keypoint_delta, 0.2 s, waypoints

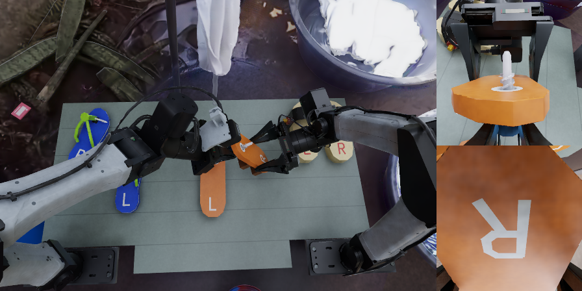R 110 661 194, -93 29 -24, 19 -19 -96, 73. L 41 602 183, 81 58 7, 20 -17 -96, 17. Camera 883, 2 95 31, 100 -2 0

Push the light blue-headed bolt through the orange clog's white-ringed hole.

R500500500495505524505495476 L500500500497502515505496482
